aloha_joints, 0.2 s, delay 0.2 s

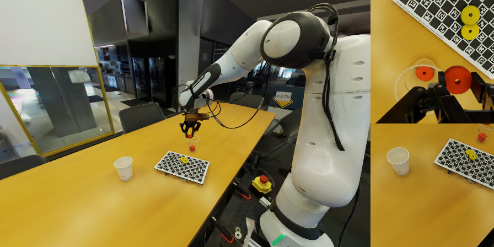R joints -7 13 -5 -121 3 135 17, 563 -112 161, 1 3 -100, 51 86 3, 37. Camera 101 452 591, 60 -68 -43, -74 -68 3
[-0.116, 0.230, -0.091, -2.120, 0.055, 2.356, 0.294, 0.42]

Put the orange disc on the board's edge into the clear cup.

[-0.168, 0.330, -0.115, -2.013, 0.045, 2.348, 0.208, 0.00]
